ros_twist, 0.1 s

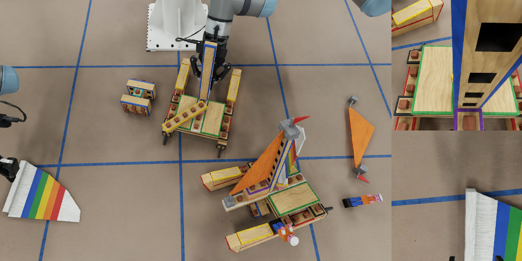R 655 -510 91, 25 -8 -96, 11 99 -5, 49. L 364 87 98, 48 -14 -87, -28 -96 0, 32. Camera 851 -9 816, -41 6 -91, 5 100 5

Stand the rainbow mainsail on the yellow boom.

right_twist: {linear: {x: 0.000, y: 0.000, z: 0.000}, angular: {x: 0.00, y: 0.00, z: 0.00}}
right_gripper: {position: 0.049}
left_twist: {linear: {x: 0.000, y: 0.000, z: 0.000}, angular: {x: 0.00, y: 0.00, z: 0.00}}
left_gripper: {position: 0.000}
